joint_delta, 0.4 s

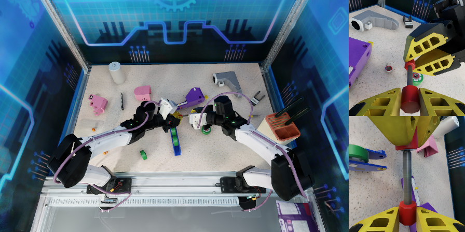R joints 26 71 39 -4 -26 -72, 291 -84 160, 46 71 -52, 72 4 69, 14. L joints -41 81 40 18 24 -3, 267 -19 182, 37 -86 -36, -87 -46 20, 17. Camera -164 -8 951, 49 1 -87, 0 -100 -2

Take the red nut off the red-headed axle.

R475505493503478479486 L509465485475509505487
